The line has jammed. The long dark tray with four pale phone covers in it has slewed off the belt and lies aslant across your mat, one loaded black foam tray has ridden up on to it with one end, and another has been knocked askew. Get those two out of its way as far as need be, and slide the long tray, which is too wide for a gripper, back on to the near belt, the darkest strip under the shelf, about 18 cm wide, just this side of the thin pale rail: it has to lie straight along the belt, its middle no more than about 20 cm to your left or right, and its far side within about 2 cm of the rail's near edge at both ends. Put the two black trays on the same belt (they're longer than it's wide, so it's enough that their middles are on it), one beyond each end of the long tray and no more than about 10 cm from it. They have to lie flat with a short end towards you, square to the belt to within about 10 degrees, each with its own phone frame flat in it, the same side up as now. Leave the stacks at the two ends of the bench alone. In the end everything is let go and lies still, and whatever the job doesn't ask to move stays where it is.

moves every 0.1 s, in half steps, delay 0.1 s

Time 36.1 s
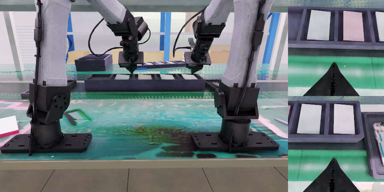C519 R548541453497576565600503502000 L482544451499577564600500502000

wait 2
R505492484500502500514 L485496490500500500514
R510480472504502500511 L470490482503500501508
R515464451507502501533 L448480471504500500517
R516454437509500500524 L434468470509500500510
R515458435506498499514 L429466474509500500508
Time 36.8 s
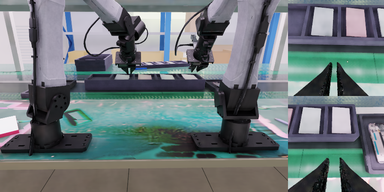C519 R550536449498572569600503500029 L478543446498577564600500502016

R511468431504498498525 L428466475509502500517
R510480429500496500525 L430472472507504501516
R510482426498496501513 L430474467507506501509
R507494446494496501500 L455484479504506500500
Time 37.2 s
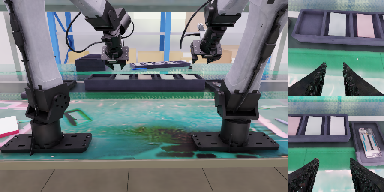C519 R553526440499565576600502500060 L466537441497573568600500505035

R501502459491496500510 L456482481504508500516
R496514463489496501510 L451484476504508500516
R498512462491496500506 L435482467504508500509
R499510469492498502500 L454482477504508500500
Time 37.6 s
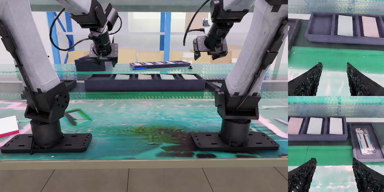C519 R554522435499563578600502501070 L456533436496570571600500506050

R498512479492498502500 L465484480503510501514
R494520485489498501500 L470498478496510502514
R495522487489498501500 L463502474496508502508
R495522487489498501500 L466498475496508502500
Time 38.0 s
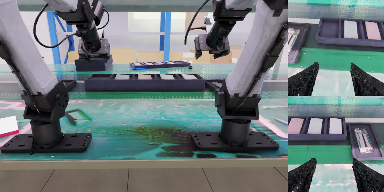C519 R555521433499562578600502501070 L448528432496566575600499506064

R493520488489498501500 L475502479496510502500
R494518489491498500500 L484508483494510501500
R496514493494498501500 L488512486491508500507
R498508496 L491512487491508500507
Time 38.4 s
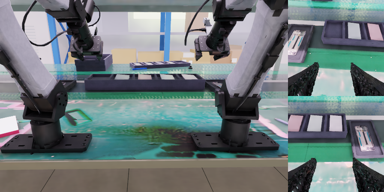C519 R555523432498565576600502501070 L444526430496564576600500506065

R499504498 L488510486493508499500
L488506486496508500500
L488506486496508500500
L492510489496508500500
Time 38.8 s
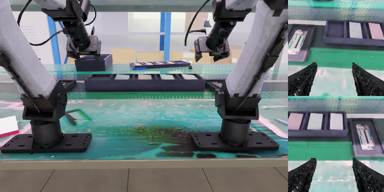C519 R554524432498566575600502501070 L441525429496564576600500505070

L496512493493506499500
L502514495493506499500
L503512496493506499500
L504512498493506499500
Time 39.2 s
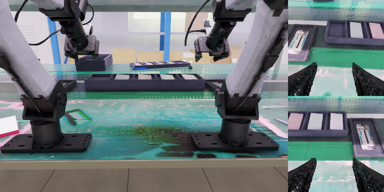C519 R554524432497566575600502501070 L440525428496564577600500505070

L504512498493506499500
L502510499495506498500
L500508500
L501506502
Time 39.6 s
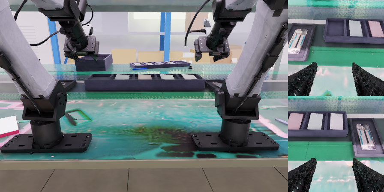C519 R554524432497566575600502501070 L440526427498565576600500503070

L503504501
hold
hold
hold
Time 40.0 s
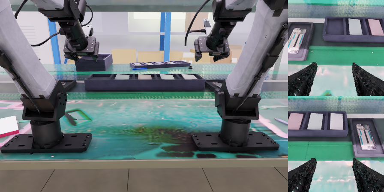C519 R554524432497566575600502501070 L441527427499567575600500502070

hold
hold
hold
hold
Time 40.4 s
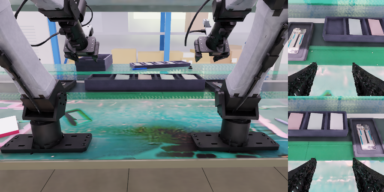C519 R554524432497566575600502501070 L441527427499567575600500502070

hold
hold
hold
hold
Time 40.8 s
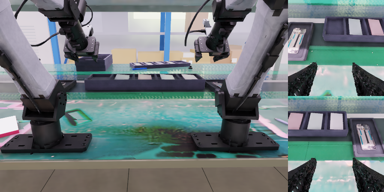C519 R554524432497566575600502501070 L441527427499567575600500502070

hold
hold
hold
hold
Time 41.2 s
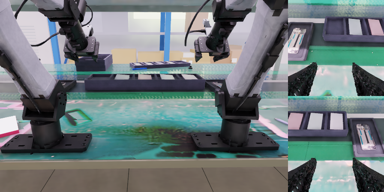C519 R554524432497566575600502501070 L441527427499567575600500502070

done
